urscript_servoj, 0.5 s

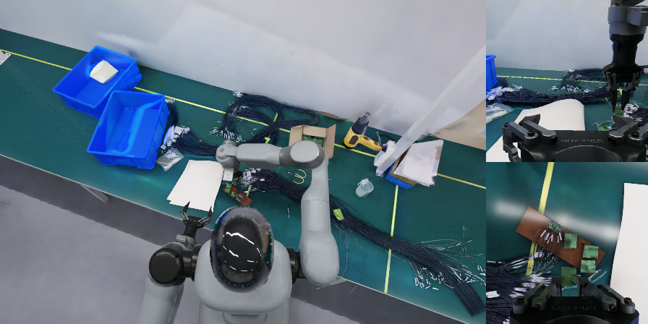R joints 28 90 -88 79 3 9 -65, 451 61 85, 3 -4 -100, 10 99 -4, 20. L joints 135 -78 -37 -135 -11 -7 3, 306 208 168, 95 -18 -24, -18 -98 1, 102. Camera -119 -12 1398, 46 2 -89, 3 -100 -1
servoj([0.4871, 1.5667, -1.5431, 1.3744, 0.0568, 0.1592, -1.1357]) # right
rq_move(205) # right
servoj([2.3572, -1.3601, -0.6400, -2.3596, -0.1897, -0.1145, 0.0585]) # left
rq_move(0) # left

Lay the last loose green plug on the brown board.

servoj([0.4440, 1.5569, -1.4928, 1.3667, 0.0129, 0.1368, -1.1734]) # right
rq_move(231) # right
